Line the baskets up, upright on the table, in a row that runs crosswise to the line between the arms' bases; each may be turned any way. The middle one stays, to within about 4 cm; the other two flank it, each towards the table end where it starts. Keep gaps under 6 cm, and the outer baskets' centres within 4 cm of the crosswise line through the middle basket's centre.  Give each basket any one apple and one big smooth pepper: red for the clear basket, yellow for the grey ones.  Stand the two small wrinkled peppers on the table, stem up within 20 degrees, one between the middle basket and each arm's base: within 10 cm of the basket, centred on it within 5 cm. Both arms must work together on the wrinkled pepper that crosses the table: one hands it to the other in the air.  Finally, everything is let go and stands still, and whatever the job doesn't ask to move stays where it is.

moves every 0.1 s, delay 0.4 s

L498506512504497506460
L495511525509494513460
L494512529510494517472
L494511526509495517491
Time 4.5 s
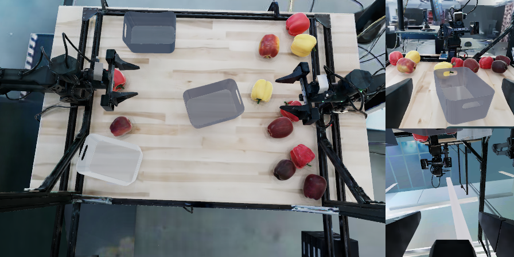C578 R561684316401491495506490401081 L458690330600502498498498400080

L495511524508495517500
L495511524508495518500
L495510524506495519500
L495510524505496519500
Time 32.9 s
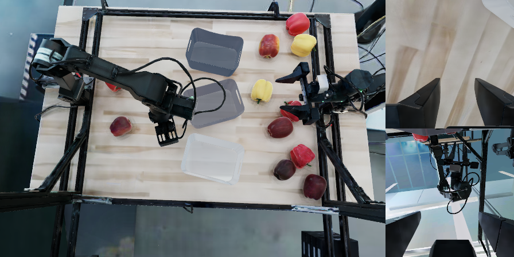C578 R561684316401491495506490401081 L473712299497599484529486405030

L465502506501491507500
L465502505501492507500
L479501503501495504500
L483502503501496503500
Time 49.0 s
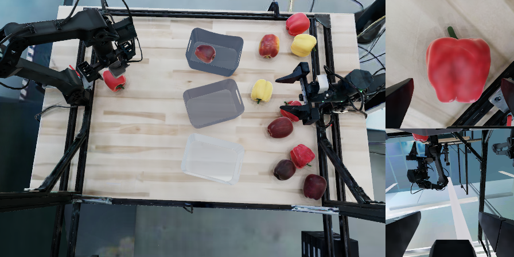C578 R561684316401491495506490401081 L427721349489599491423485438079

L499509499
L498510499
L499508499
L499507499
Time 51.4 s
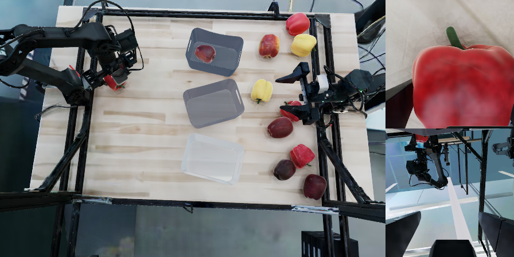C578 R561684316401491495506490401081 L426730348489599491423486438071

L525485479503496498490
L526488478503495498490
L526490478503495497490
L526490478503495497490
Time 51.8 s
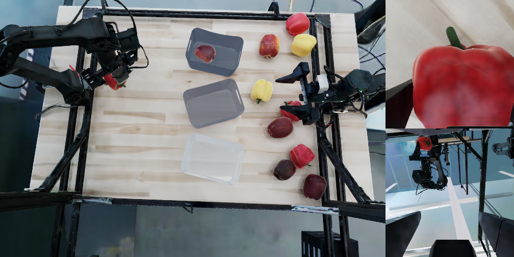C578 R561684316401491495506490401081 L431718343490599493425488435071

L526490478502494497490
L527490478502494496490
L526491478502494496490
L527490478502494495490
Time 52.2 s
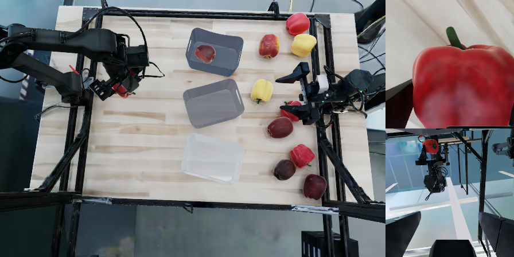C578 R561684316401491495506490401081 L441714334494600497429493430071

L526491478502494495490
L527491477502494495490
L527492477501493495490
L527493477500493495490
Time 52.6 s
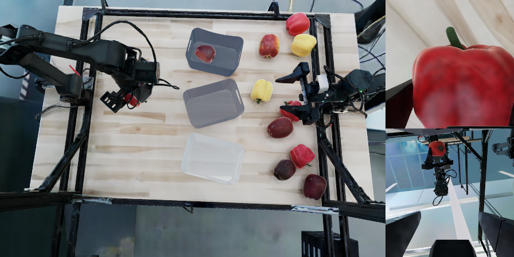C578 R561684316401491495506490401081 L451710325499600500435499424071

L527495478500494494490
L528495478500494494490
L528496477499494494490
L527497477498493495490
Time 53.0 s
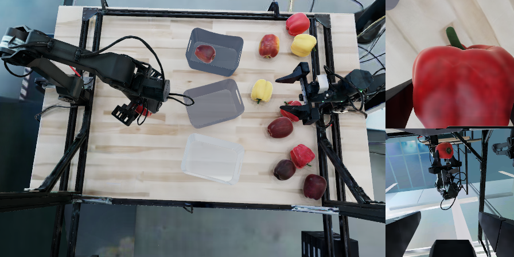C578 R561684316401491495506490401081 L461707315505600502442505419071

L527498477498494495490
L527499477498494495490
L528499477497494494490
L528499476497494494490
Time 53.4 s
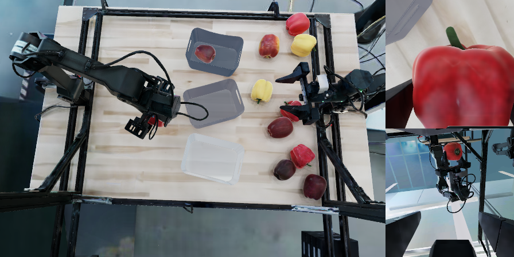C578 R561684316401491495506490401081 L472706306513599502450508414071

L527499476496494495490
L527499477496494496490
L527500477496495496490
L527501476496495496490
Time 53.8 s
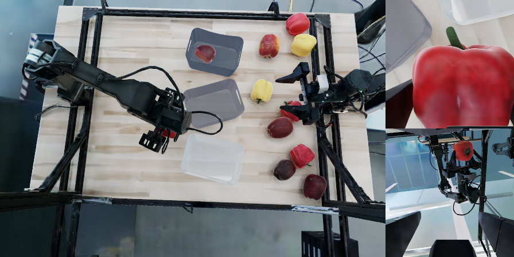C578 R561684316401491495506490401081 L482706297520598500458509410071

L527505477496496496490
L526509477496496496490
L523517481495496497490
L519522483495496497490
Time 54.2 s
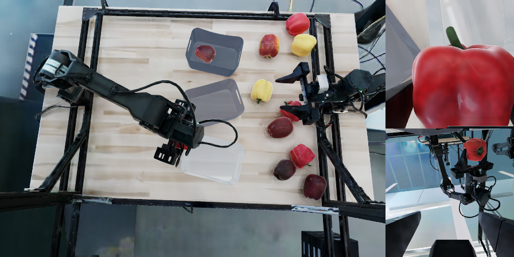C578 R561684316401491495506490401081 L493706287525597497465507406071

L512526489497497498490
L507525494498498499490
L503522497498499499490
L502512499
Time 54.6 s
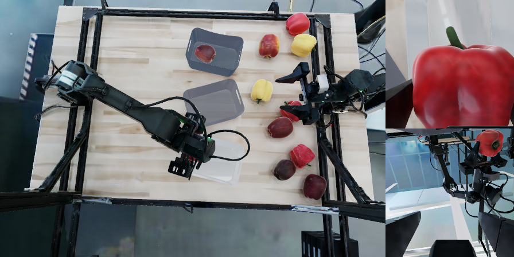C578 R561684316401491495506490401081 L502711278530595493471503404071

L500510499
L500509500
L500511500
L500509499
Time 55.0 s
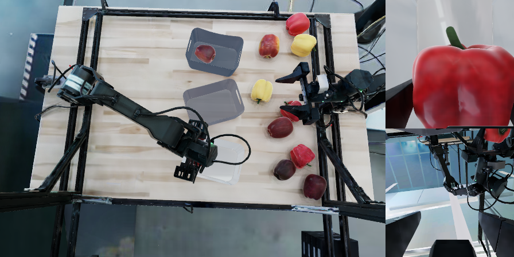C578 R561684316401491495506490401081 L505721276532594491474500404071

L500507499
L500505499
L500505500
L500506500
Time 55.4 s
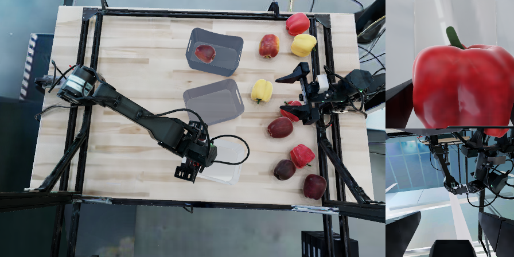C578 R561684316401491495506490401081 L505724276532594491474500403071

L500506500
L500504500
L500502500
hold
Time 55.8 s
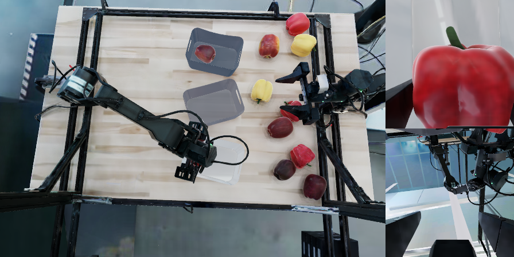C578 R561684316401491495506490401081 L505727276532594491474500403071

hold
hold
L500500500500500500514
L500500500500500500510
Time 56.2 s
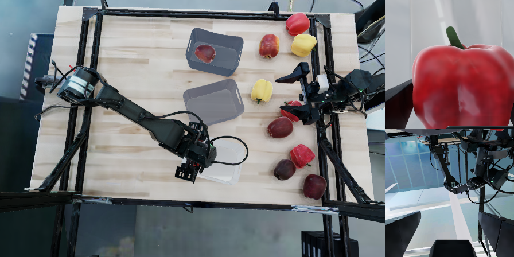C578 R561684316401491495506490401081 L505728276532594491474500403071

L500500500500500500509
hold
hold
hold
hold
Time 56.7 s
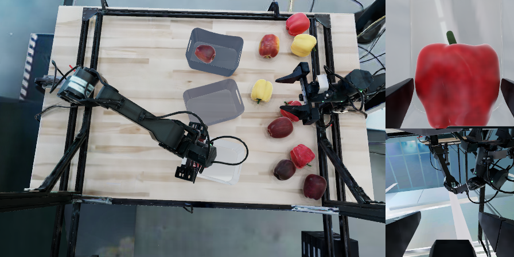C578 R561684316401491495506490401081 L505728276532594491474500403079

L500486500
L500472500
L497465503499499498500
L494466506499499497500
L490470511498499495500
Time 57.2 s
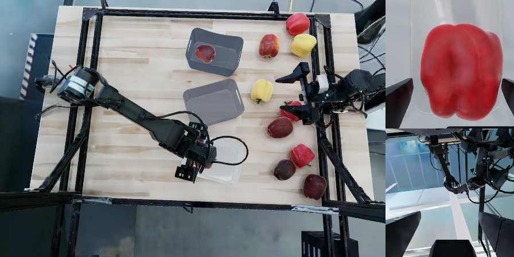C578 R561684316401491495506490401081 L505728276532594491474500403080

L487472514496498493500
L484476517496497491500
L482479518496497491500
L480482520496498490500
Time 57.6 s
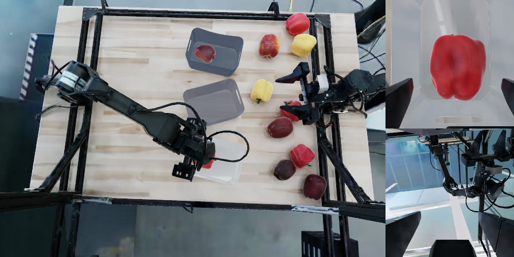C578 R561684316401491495506490401081 L503715277535593490475499403080

L479484522496497489500
L479485522497497488500
L479484522497497487500
L479484522497497487500
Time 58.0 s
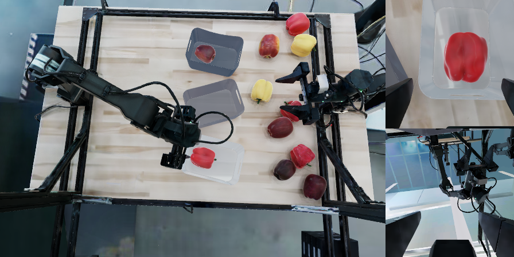C578 R561684316401491495506490401081 L497705284546588486477496403080

L479485522497497487500
L479484522498497486500
L479484522499496486500
L478485522499496486500
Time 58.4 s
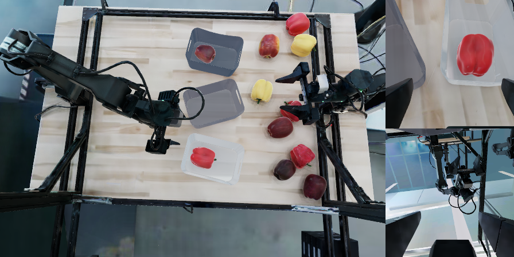C578 R561684316401491495506490401081 L489698293561578483481494402080

L478484522499496486500
L479484523500496486500
L479484523500496486500
L478485522501497486500
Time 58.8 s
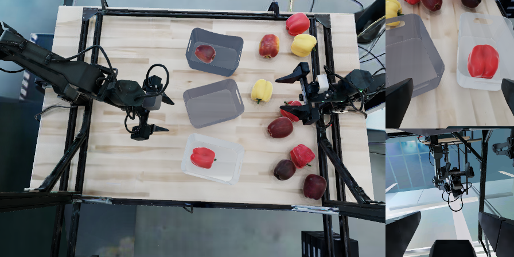C578 R561684316401491495506490401081 L481691302575564484484493401080

L478485522501496487500
L479484522502496488500
L479484523502496488500
L487491513501498493500
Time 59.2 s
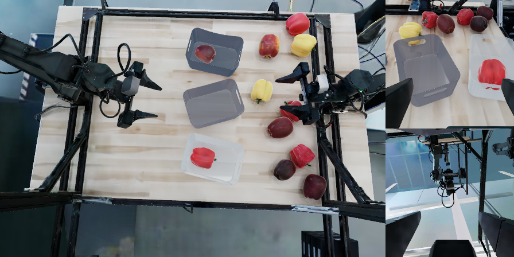C578 R561684316401491495506490401081 L473684311587547487488495401080

L488492511501499495500
L487491512501499494500
L486491514502498494500
L492495507501499497500
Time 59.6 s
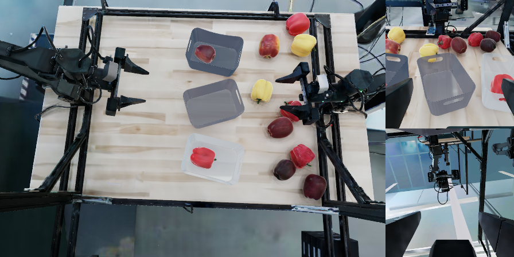C578 R561684316401491495506490401081 L466677320595531493493498400080

L494496506501499497500
L493495506501499497500
L493496507
L494496505501500498500
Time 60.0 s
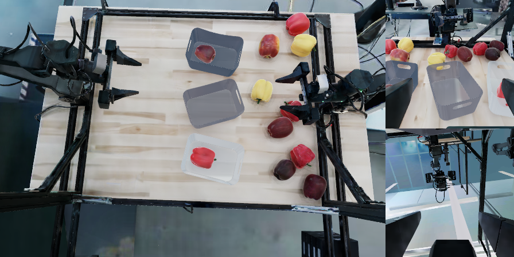C578 R561684316401491495506490401081 L462674325597524495495499400080

L496496504
L497498503500500498500
L497498503
L496498503
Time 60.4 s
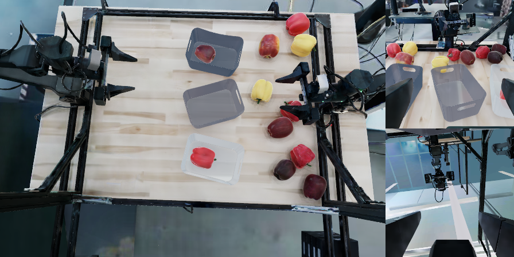C578 R561684316401491495506490401081 L459672327598521496496500400080

L496498504501499499500
L497498503
hold
hold
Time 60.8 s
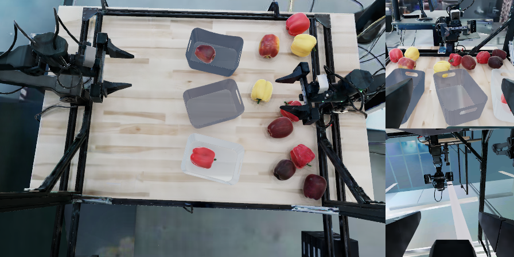C578 R561684316401491495506490401081 L457670329598518496496500400080

hold
hold
R499501502501501499500
R498502506503503497500
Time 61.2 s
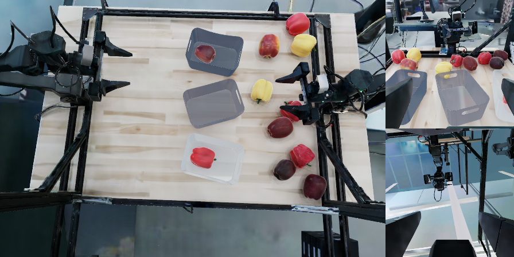C578 R561684316401491495506490401081 L457670330598517497497501400080

R496505513506506493500
R494508520509509488500
R494510527511512485500
R495512533512514481500
R497514539512515477500
R501516544511516474500
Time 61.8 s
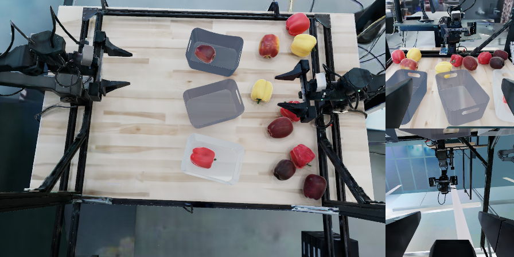C578 R560685320400498501499495400081 L457670330598517497497501400080

R505519548509516472500
R511520550506516469500
R517521551503516468500
R523520550499515468500
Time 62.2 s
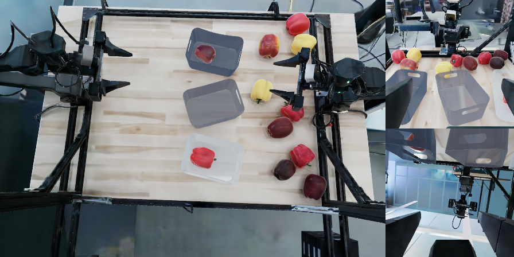C578 R559691334406524522481513403081 L457670330598517497497501400080

R529521548495514468500
R534520544491512469500
R538520540487511471500
R540517535484511475500
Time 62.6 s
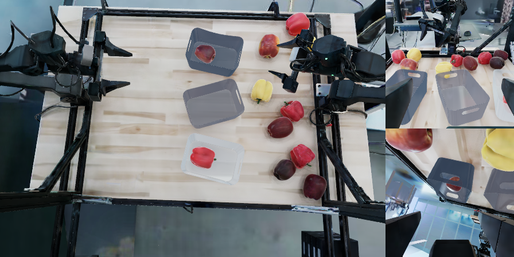C578 R565699354431559542469530409081 L457670330598517497497501400080

R540516529482510479500
R540514524482509483500
R538512518482508486500
R535510513482507489500
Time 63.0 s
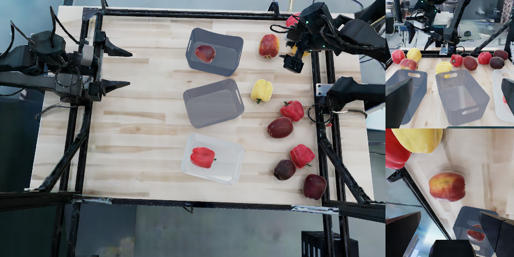C578 R580707371470587539467528410081 L457670330599517497497501400080

R529508510484506492500
R524507507487505495500
R517504504490504497500
R510503502494502499500
